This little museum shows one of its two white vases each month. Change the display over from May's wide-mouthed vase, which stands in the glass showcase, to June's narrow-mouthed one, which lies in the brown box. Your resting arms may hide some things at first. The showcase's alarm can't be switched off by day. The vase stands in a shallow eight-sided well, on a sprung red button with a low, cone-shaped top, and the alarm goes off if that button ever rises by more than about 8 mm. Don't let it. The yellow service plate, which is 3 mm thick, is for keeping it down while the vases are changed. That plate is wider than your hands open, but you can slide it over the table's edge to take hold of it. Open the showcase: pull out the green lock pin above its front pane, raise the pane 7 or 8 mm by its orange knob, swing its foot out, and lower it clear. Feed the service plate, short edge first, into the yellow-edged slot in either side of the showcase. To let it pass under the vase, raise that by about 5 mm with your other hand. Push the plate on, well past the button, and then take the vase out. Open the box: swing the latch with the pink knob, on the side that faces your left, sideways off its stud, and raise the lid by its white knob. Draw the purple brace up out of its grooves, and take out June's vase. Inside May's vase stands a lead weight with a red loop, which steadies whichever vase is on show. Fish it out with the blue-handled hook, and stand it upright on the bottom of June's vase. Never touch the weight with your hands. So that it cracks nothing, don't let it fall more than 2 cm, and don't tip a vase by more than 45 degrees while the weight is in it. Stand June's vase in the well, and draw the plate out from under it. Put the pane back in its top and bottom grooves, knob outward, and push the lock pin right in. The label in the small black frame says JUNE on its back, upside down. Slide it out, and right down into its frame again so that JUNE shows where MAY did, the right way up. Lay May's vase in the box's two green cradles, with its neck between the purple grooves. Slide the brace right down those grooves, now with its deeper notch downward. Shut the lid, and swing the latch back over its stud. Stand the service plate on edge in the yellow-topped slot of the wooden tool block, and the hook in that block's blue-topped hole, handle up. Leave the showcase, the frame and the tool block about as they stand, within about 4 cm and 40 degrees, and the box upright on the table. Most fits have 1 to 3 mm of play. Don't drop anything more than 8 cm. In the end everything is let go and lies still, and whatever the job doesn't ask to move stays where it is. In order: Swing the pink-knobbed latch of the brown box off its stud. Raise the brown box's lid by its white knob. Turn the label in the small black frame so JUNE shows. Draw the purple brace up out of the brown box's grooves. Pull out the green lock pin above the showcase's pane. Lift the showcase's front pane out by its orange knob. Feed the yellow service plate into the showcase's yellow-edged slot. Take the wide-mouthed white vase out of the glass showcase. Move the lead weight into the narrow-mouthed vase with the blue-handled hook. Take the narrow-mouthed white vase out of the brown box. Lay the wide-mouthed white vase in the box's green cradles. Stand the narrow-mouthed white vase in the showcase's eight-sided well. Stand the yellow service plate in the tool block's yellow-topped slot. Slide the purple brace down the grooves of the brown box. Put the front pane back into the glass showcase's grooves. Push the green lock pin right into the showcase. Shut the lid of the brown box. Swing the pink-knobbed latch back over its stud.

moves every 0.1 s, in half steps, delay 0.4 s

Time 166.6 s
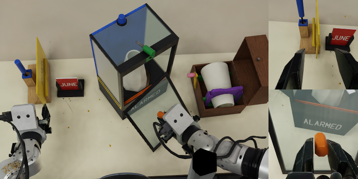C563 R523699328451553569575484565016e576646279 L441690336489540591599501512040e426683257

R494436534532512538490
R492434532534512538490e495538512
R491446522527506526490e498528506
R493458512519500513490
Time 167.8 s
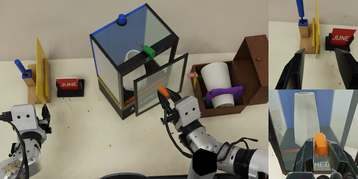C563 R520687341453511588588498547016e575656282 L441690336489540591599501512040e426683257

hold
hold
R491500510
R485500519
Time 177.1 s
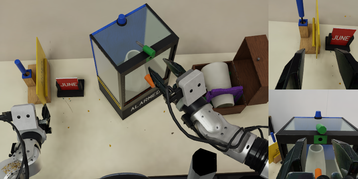C563 R513654342444501583583497556035e575643278 L441690336489540591599501512040e426683257

R508504508
R506504506
R502504502
hold
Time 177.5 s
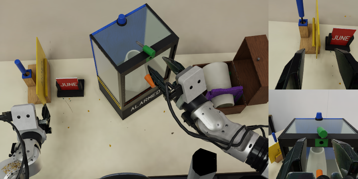C563 R513653342444503583583498556035e575642278 L441690336489540591599501512040e426683257

hold
hold
R495500512496486500500
R491500523494472502500
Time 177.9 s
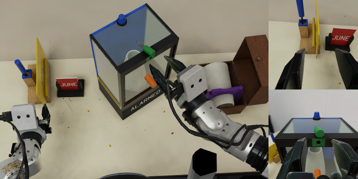C563 R514654343445503584584498555035e575642278 L441690336489540591599501512040e426683257

R478498541496478502500
R467496550500490502500
R474496535
R497496520
R506500506502504498465
R502500502500502498465
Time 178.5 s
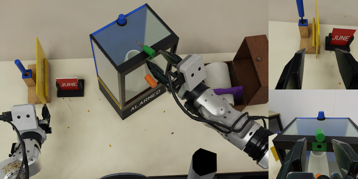C563 R511654347435505576576501565035e574643282 L441690336489540591599501512040e426683257

R500500500500500498479
R498500500502500498487
R500500500502500498487
R500500500502500498487
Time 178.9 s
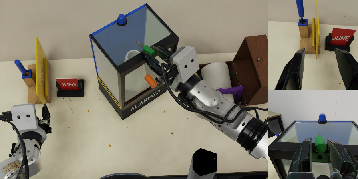C563 R509654350435505576576502565017e572644286 L441690336489540591599501512040e426683257

R504492496510508507490
R507484490521518513490
R518480471527520518490
R525478455527516518490
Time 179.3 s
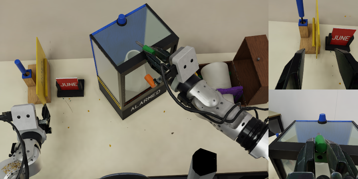C563 R508654350435505576576501565013e572644286 L441690336489540591599501512040e426683257

R534484440517508511490
R532490436510500507490
R528498439
R513500457502494502490
